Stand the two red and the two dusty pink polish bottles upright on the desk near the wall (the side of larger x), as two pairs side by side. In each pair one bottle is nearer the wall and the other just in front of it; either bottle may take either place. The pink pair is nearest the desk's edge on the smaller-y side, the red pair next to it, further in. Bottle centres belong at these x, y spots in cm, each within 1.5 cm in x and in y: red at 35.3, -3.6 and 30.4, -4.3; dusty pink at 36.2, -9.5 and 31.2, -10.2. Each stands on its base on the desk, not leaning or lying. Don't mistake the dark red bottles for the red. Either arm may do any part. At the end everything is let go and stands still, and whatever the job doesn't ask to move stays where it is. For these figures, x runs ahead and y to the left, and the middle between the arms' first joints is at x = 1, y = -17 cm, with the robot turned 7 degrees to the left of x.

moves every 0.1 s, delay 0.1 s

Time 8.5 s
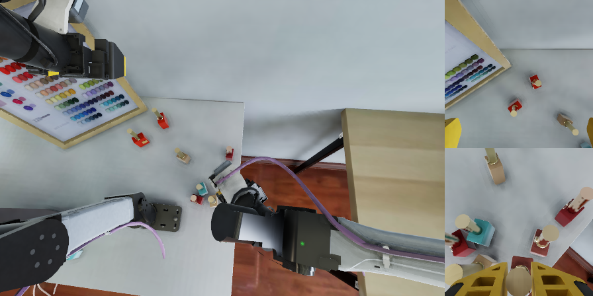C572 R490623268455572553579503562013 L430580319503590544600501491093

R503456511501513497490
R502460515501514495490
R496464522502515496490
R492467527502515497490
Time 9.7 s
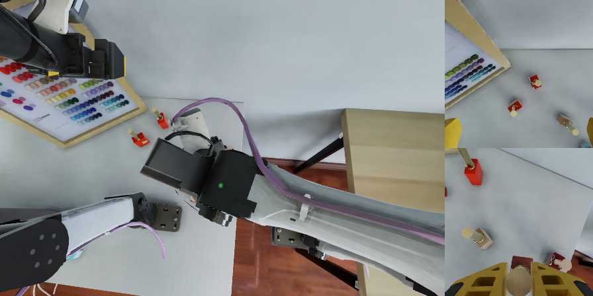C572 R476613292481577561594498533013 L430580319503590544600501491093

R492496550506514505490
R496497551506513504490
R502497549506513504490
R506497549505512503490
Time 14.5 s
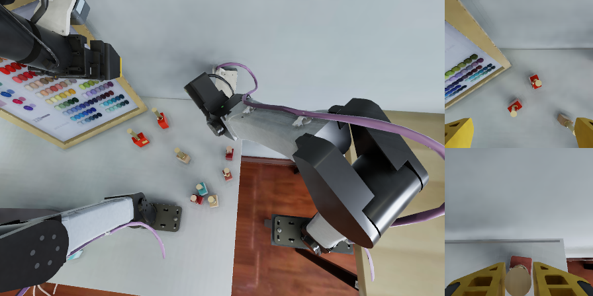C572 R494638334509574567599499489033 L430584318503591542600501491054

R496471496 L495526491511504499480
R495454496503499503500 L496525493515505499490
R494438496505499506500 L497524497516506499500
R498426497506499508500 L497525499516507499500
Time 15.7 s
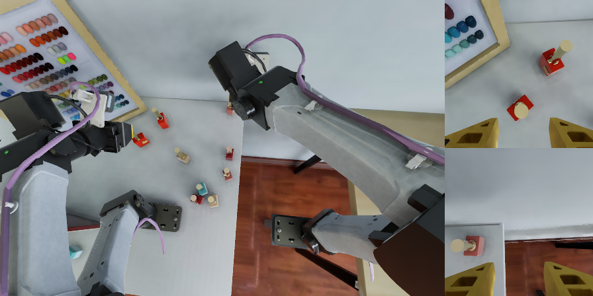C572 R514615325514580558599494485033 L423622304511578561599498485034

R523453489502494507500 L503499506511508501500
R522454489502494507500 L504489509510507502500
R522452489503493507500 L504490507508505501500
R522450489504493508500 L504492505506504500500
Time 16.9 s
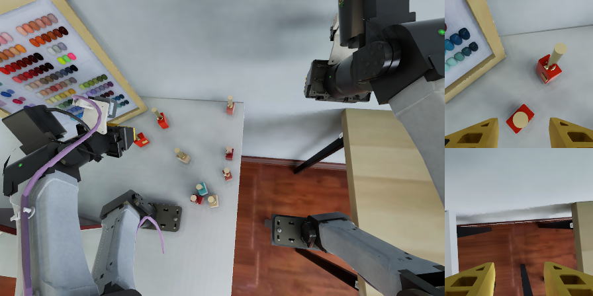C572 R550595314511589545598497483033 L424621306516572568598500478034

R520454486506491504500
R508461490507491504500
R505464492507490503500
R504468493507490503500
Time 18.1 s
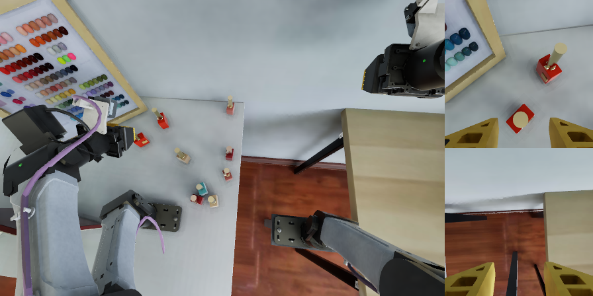C572 R567583307507592539599499486033 L424621306516572568598500478034

R497474502510494501500
R497475502510494501500
R495476503510495501500
R492478504510495501500
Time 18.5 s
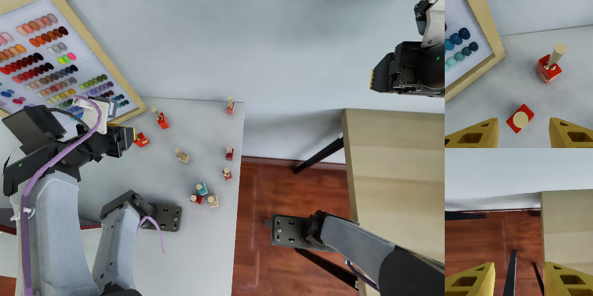C572 R569582306506592539599499486033 L424621306516572568598500478034

R490478505511495501500
R491478505511495501500
R491478506511495501500
R491478506511495501500
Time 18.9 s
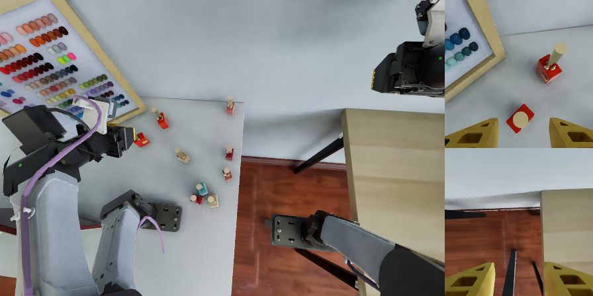C572 R568581306505592539599499487033 L424621306516572568598500478034

R492480505510496501500
R494484503508497500500
R496488502507498500500
R498491502505499499500
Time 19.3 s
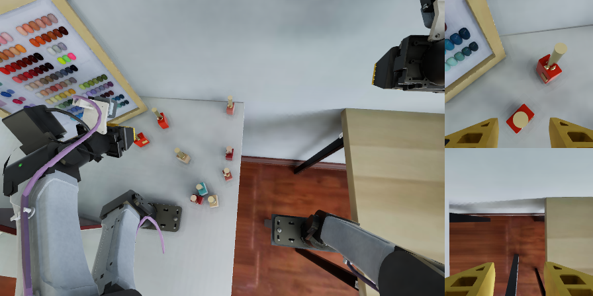C572 R566578306503590544600502490033 L424621306516572568598500478034

R500495503503500499500
R501498504
R502500503
R502500502
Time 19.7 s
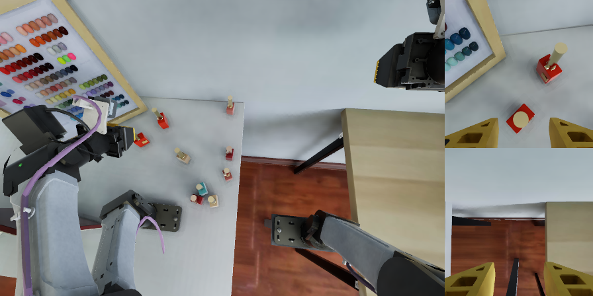C572 R566576307503588547600501491033 L424621306515572568598500478034

R502501502
R502501501
R501501501
R501502501
R501502500
R502502500
R501502500
R501502500
R501502500
R501502500
hold
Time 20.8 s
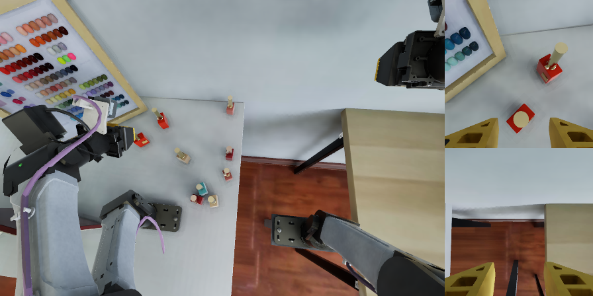C572 R567576307503588547600501491033 L424621306515572568598500478034

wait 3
L499511500
L498519500
L497521501
L497514507503501502500
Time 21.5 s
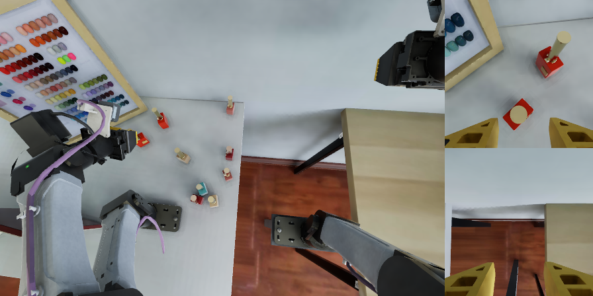C572 R567576307503588547600501491033 L424627304516574566598497479034

L497509511505502503500
L498508511504502503500
L498507511504501503500
L499503510504501503500
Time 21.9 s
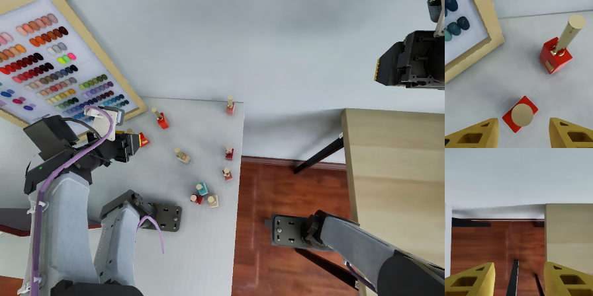C572 R567576307503588547600501491033 L423631305515573566598498479034

L499503510503501502500
L499503509503501501500
L500505509
L501505508
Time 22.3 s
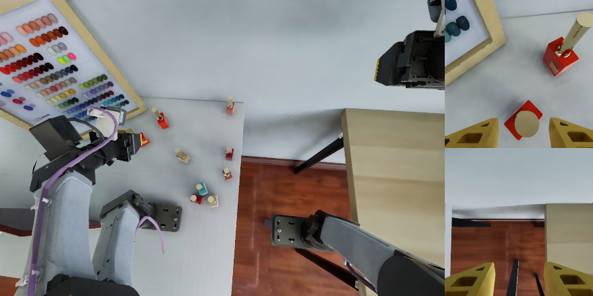C572 R567576307503588547600501491033 L423634306515573567598499480034

L501502508503502501500
L500499507503501502500
L500497506502501502500
L501497506
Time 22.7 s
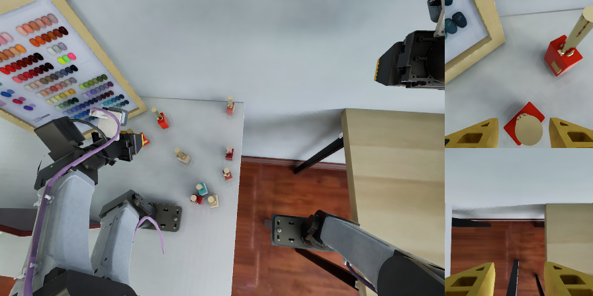C572 R567576307503588547600501491033 L423635307515573567598499480034

L501497505
L501497505
L500497505
L500498504
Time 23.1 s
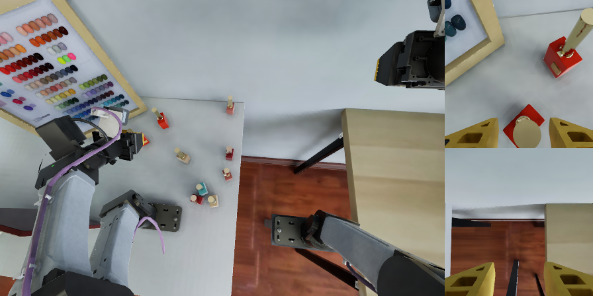C572 R567576307503588547600501491033 L424635308514572568598500479034

L500499502
hold
hold
hold
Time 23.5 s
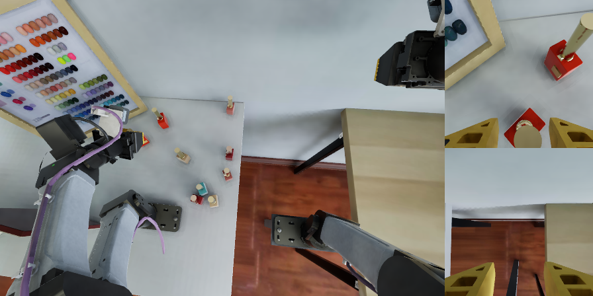C572 R567576307503588547600501491033 L424634308514572568598501479034

L500499500501500500466
L500499500501500500466
L500500500500500500487
L500500500500500499487
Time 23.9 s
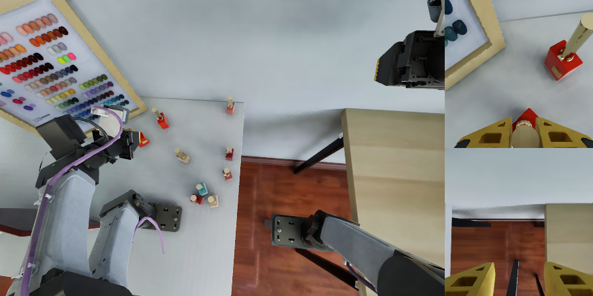C572 R567576307503588547600501491033 L424634308514572568598501479013

L500500500500500499487
L500489500
L502478500
L509467501
L517459502
L528465502500499500490
L534474500498496499490
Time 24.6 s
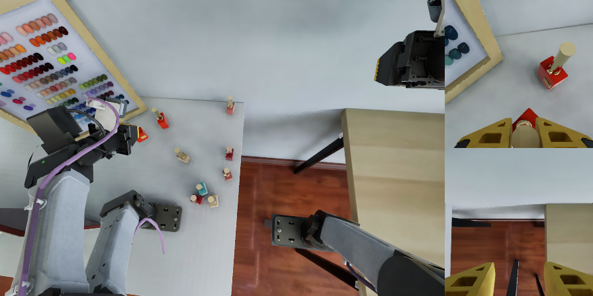C572 R567576307503588547600501491033 L429624310516570570597502475013

L536486499496493498490
L532490500497490499490
L529491505499487500490
L526489509501486500490
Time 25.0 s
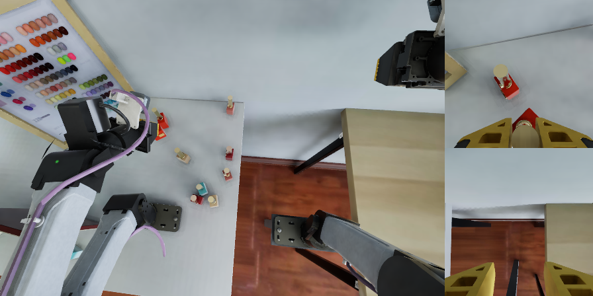C572 R567576307503588547600501491033 L445624309520574565596500471013

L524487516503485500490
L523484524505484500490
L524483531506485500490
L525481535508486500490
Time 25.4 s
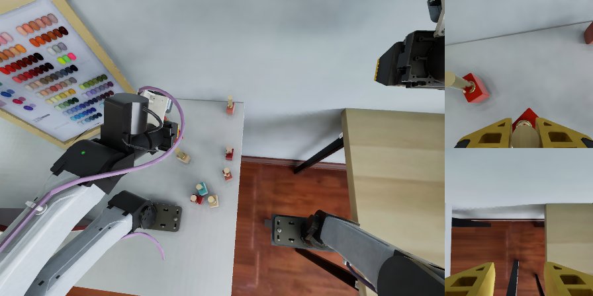C572 R567576307503588547600501491033 L457625310516577562597500475000

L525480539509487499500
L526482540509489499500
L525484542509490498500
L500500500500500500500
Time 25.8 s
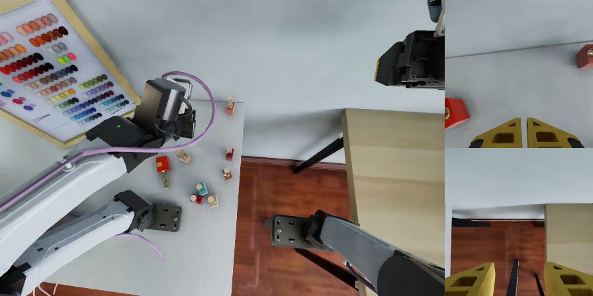C572 R567576307503588547600501491033 L467625319511576564598502481000

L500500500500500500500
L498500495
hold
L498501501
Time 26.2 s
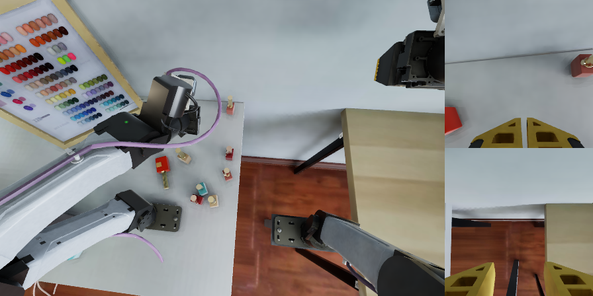C572 R567576307503588547600501491033 L468625319512576564598500481000

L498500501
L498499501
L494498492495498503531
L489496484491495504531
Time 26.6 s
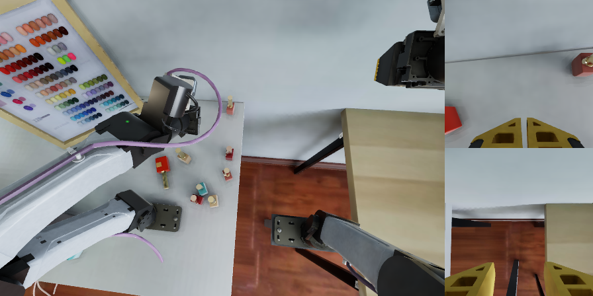C572 R567576307503588547600501491033 L467625319512577563598501481010

L483494474485492504520
L478494467481490504500
L475497460478488504500
L474499455476488503500
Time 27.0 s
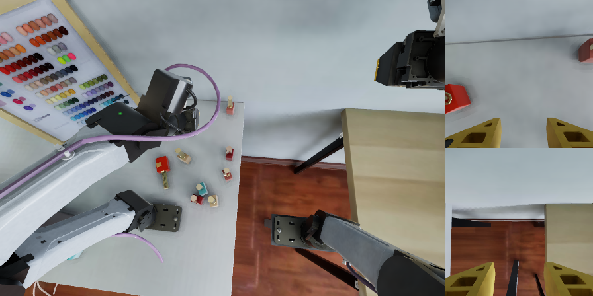C572 R567576307503588547600501491033 L464623313505585552599502488030

L473501452475487502500
L473501451474487501500
L473501451474487501500
L475501450474487500500
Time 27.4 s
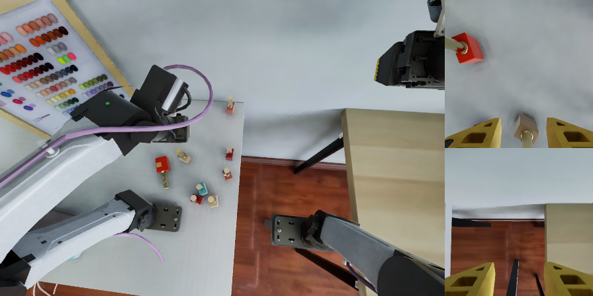C572 R567576307503588547600501491033 L457624302498595532600502499030

L476502449474487499500
L477503448474487498500
L480503450475488497500
L484503454478490497500
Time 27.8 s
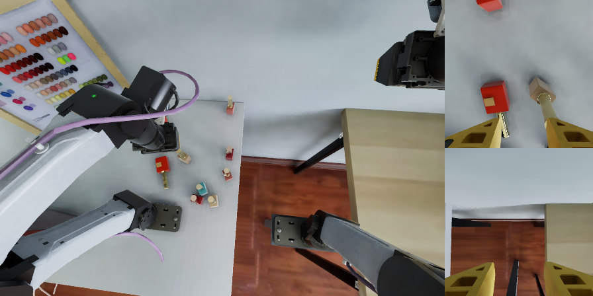C572 R567576307503588547600501491033 L451625292496599511599502511030

L487502458480492497500
L490502466485495498500
L491503468487496499500
L491504469488497499500
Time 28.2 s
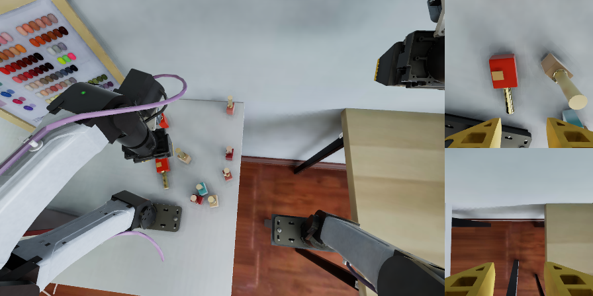C572 R567576307503588547600501491033 L448626287499600500598501518030

L490504469488498500500
L490504470489498500500
L492504471489499500500
L492504471490499500500
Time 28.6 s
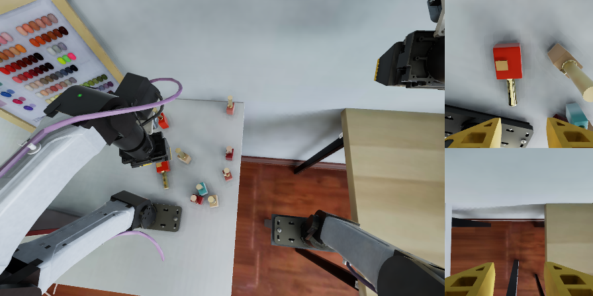C572 R567576307503588547600501491033 L447627283500600496598501521030

L492504471490499500500
L492503473490499500500
L493502476491500500500
L494502478492500500500
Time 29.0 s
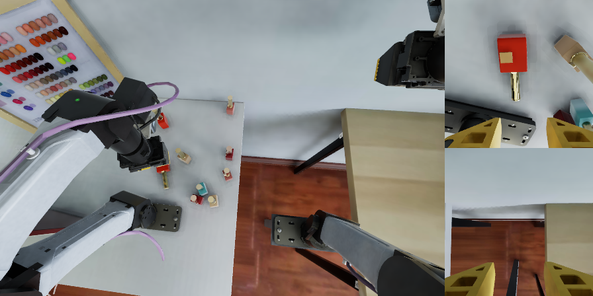C572 R567576307503588547600501491033 L446627281501600493598501522030

L495502479492501501500
L495501479492501501500
L495501480492501501500
L496501482493500501500
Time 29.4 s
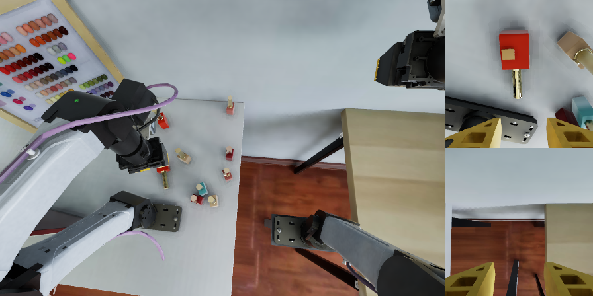C572 R567576307503588547600501491033 L445628279500600490598502521030

L497500487495500500500
L498500492
L499499497
L500500499
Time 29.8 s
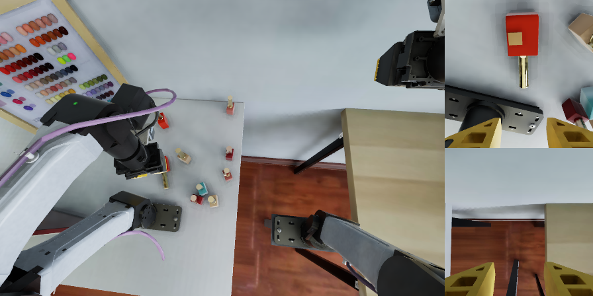C572 R567576307503588547600501491033 L444628276500599486598503521030

hold
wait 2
L501512501
L502524500501499499500
L503534502503499499500
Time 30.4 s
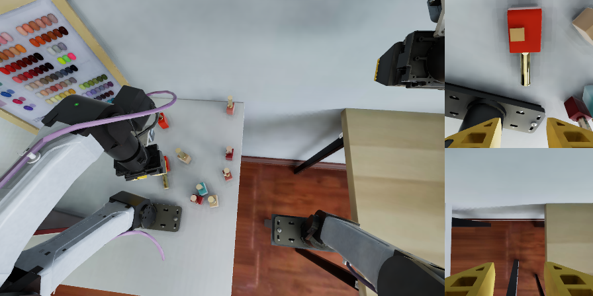C572 R567576307503588547600501491033 L444631273499598482598504521030

L504536509506498499500
L506533514508498498500
L506529517509498498500
L506524517508498498500
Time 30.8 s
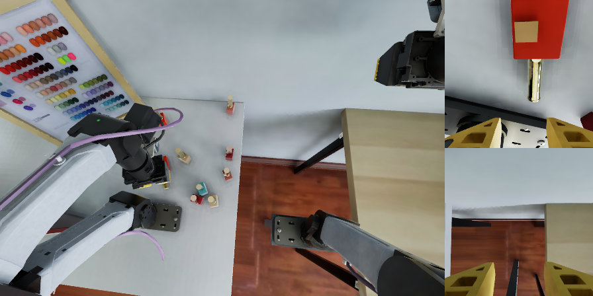C572 R567576307503588547600501491033 L443641271499598482597505522030

L506520516507498499500
L505517515506499499500
L505515513505499499500
L504513512504499499500
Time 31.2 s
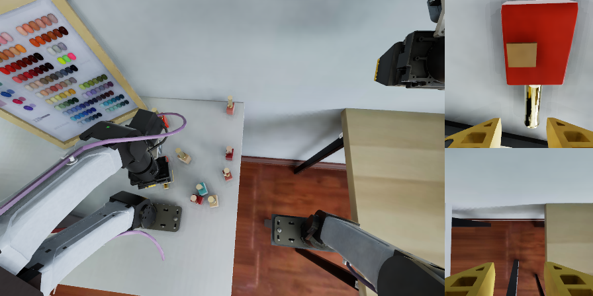C572 R567576307503588547600501491033 L444647273500599484597503523030

L504510511504499499500
L504510511504499500500
L504511510504499500500
L503512509503499500500
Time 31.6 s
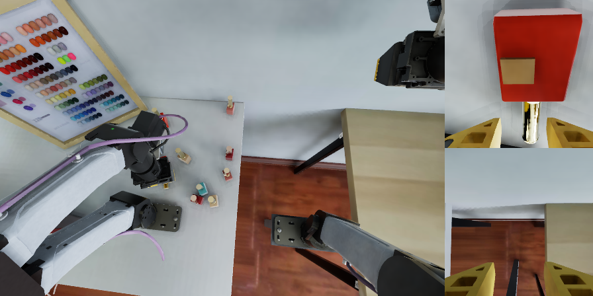C572 R567576307503588547600501491033 L444650273501599485597503523030

L503509509503499500500
L503505509503499500500
L503503509504499500500
L503503508503500500500
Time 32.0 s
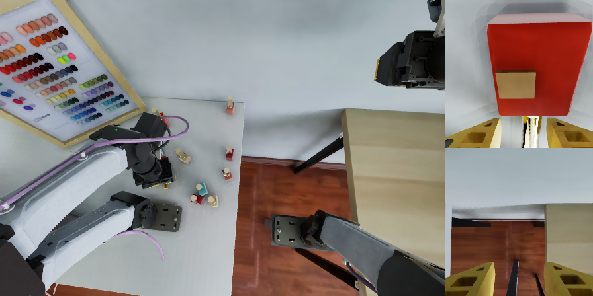C572 R567576307503588547600501491033 L444651274501599485597503523030

L503503507503499500500
L503502507
L502502506
L501502504
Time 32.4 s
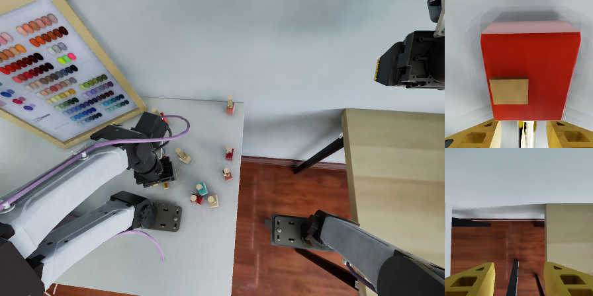C572 R567576307503588547600501491033 L445652275501599487597502524030

L500501502
hold
hold
hold
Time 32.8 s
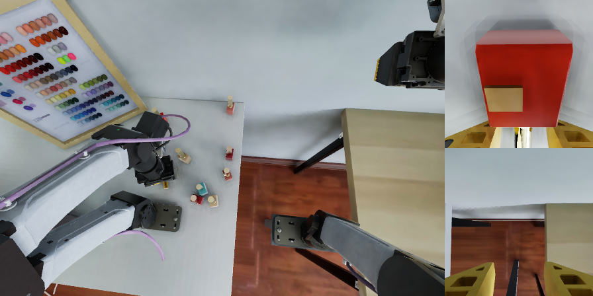C572 R567576307503588547600501491033 L445652275501599488597502524030

L500500500500501500469
L500500500500501500469
L500500500500501500488
L500500500500501500488
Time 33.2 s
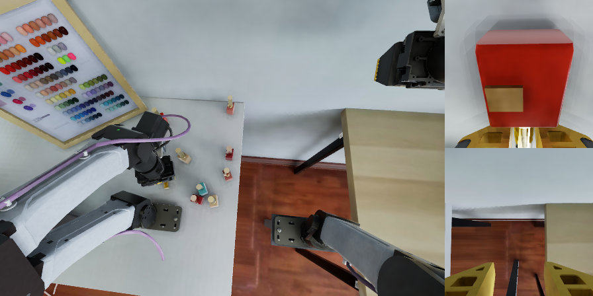C572 R567576307503588547600501491033 L445652275501599488597502524013

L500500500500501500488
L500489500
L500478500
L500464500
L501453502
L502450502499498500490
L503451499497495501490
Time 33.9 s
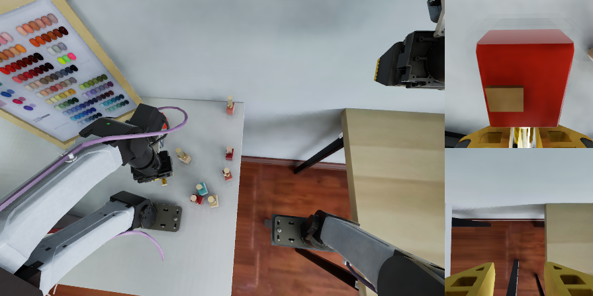C572 R567576307503588547600501491033 L446641278502600491597500524013

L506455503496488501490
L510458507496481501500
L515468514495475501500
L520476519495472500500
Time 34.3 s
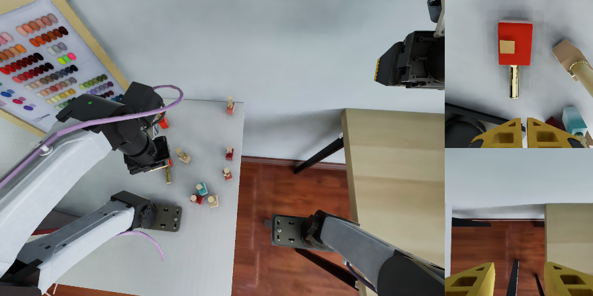C572 R567576307503588547600501491033 L449629283503600492593500536000

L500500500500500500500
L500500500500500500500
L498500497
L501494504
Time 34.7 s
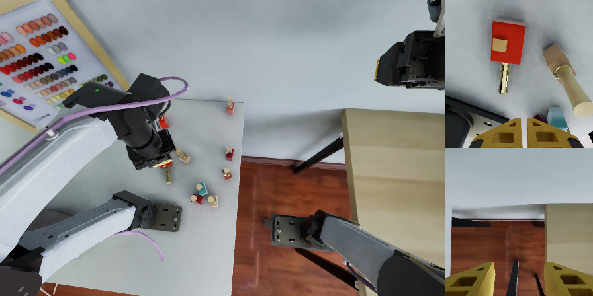C572 R567576307503588547600501491033 L451629284503599490591502541000

L501495505
L495500495503502500531
L490505486505505500531
L487517481506508501520
L487525483508510502500
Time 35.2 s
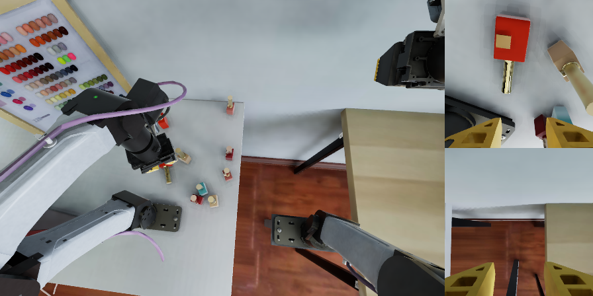C572 R567576307503588547600501491033 L449632279503600491592501538030

L491531494508510503500
L495530503509510502500
L499523510509508501500
L500518513509506501500
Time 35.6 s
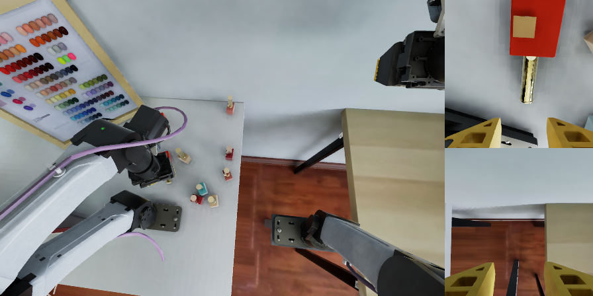C572 R567576307503588547600501491033 L446642274500600493595502530030

L501514513508504500500
L500513511507503500500
L500511509505502500500
L500508509505502501500
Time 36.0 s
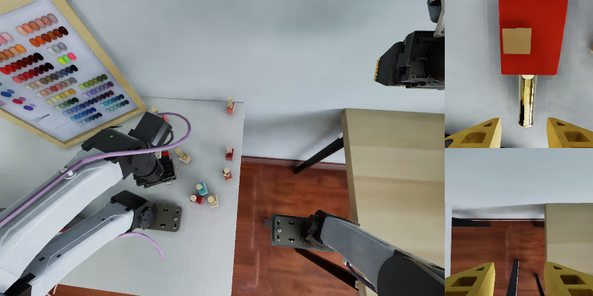C572 R567576307503588547600501491033 L447647275500600497596501528030

L500507508504501501500
L499508507503501501500
L498509506
L498507506
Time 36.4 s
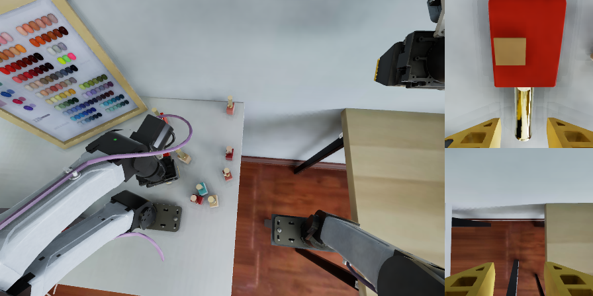C572 R567576307503588547600501491033 L447649276501600498596500527030

L499504506503501501500
L499502506503501501500
L498500505503501501500
L498500504
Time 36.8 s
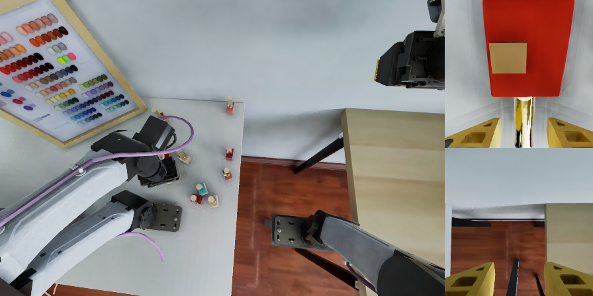C572 R567576307503588547600501491033 L447651276501600498596500527030

L498500504
L498500504
L498499504
L499499502
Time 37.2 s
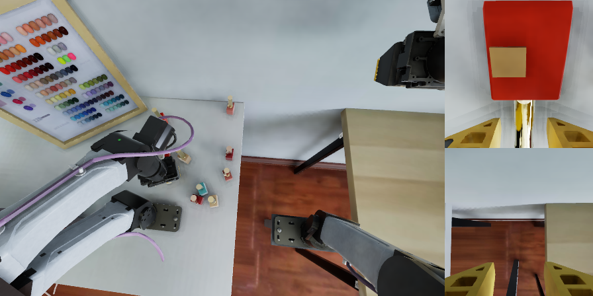C572 R567576307503588547600501491033 L447651277500600499596500526030

hold
hold
hold
hold
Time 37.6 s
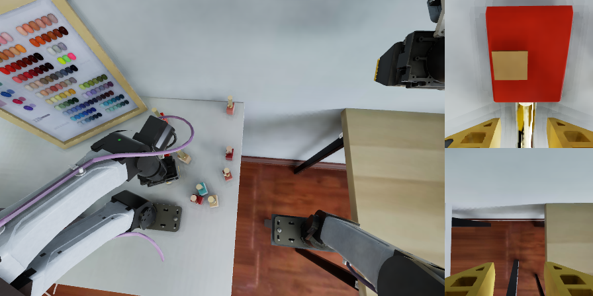C572 R567576307503588547600501491033 L446651277499600500597501526030

L500502501
L500505501
L500505500
L500503500
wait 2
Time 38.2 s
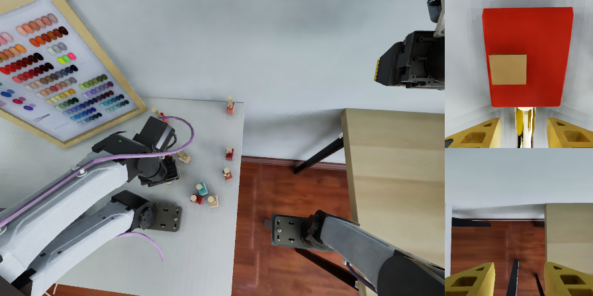C572 R567576307503588547600501491033 L447652278500600501597500526030

hold
hold
L500501499499499501469
L500501499499499501469
L500501499499499501488
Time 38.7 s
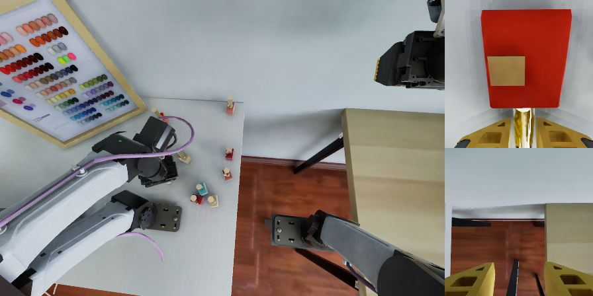C572 R567576307503588547600501491033 L447652278500600501597500526013

L500501500499499501488
L500500500500499500488
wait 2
L491499502
L482498505500501500490
L478497507499508500490
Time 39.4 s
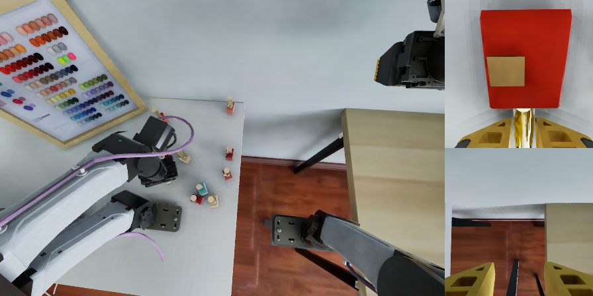C572 R567576307503588547600501491033 L445652279499600501596500528013

L479497506499517501490
L485496506499525500490
L488496507500529500490
L490495509500530500490
